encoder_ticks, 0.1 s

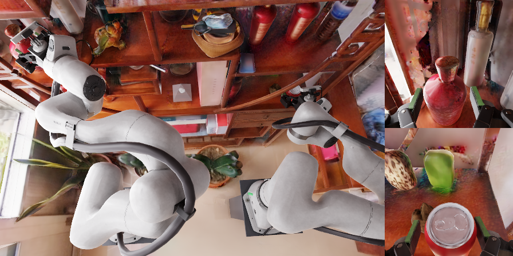R joints 62 -81 -116 -159 0 214 -96, 476 -492 83, 89 12 -44, 13 -99 -1, 83. L joints 77 -58 -63 -156 -22 189 -27, 501 505 487, 63 75 -19, 76 -64 0, 75. Camera -38 1 1122, 32 -1 -95, -6 -100 -1
2758,1123,732,236,2052,4479,954,83,2927,1389,1336,271,1798,4203,1735,75

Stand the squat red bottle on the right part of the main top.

2663,1159,734,177,2042,4438,947,82,2988,1428,1305,309,1807,4231,1737,76
